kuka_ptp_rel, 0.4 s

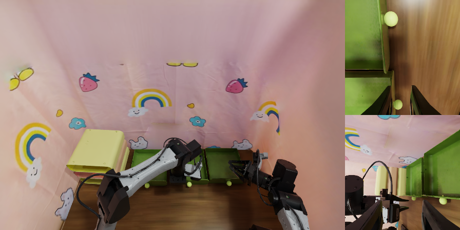R joints -15 45 35 -21 -62 48, 249 -224 238, 62 74 -24, 3 -34 -94, 44. L joints -52 114 106 -82 0 37, 231 8 143, 1 -1 -100, -100 0 -1, 22. Camera -71 47 878, 69 -2 -72, -1 -100 2

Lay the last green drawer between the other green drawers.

END
